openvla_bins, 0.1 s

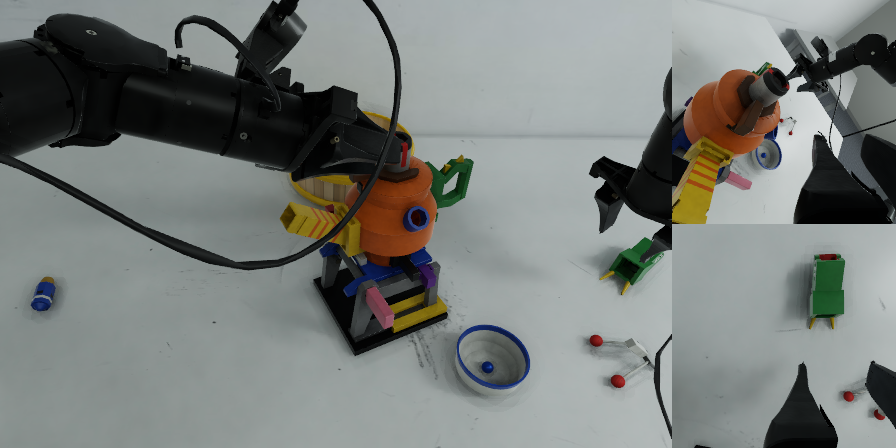R 362 16 593, 12 61 79, 56 61 -56, 52. L 32 -60 408, 87 15 46, 48 -13 -87, 34. Camera 515, 1 -74 -67

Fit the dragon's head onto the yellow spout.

134 130 133 127 132 122 134 130 128 125 119 129 125 88
